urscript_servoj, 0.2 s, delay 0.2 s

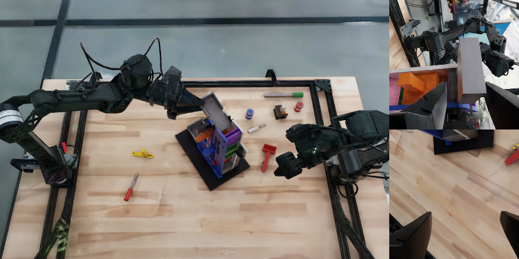R joints 7 55 53 -59 -3 70, -36 -230 203, -11 49 -86, 42 -76 -49, 63. L joints 29 92 56 28 43 -78, 117 3 291, -24 -97 -9, -13 -6 99, 33. Camera -310 11 1041, 43 1 -90, 0 -100 -1
servoj([0.1148, 0.9590, 0.9260, -1.0251, -0.0584, 1.2208]) # right
rq_move(55) # right
servoj([0.5024, 1.6120, 0.9818, 0.4920, 0.7445, -1.3635]) # left
rq_move(151) # left

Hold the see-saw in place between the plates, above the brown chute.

servoj([0.0097, 1.0513, 0.9413, -1.0354, -0.1000, 1.2004]) # right
rq_move(51) # right
servoj([0.5353, 1.5717, 0.9430, 0.4908, 0.7760, -1.3583]) # left
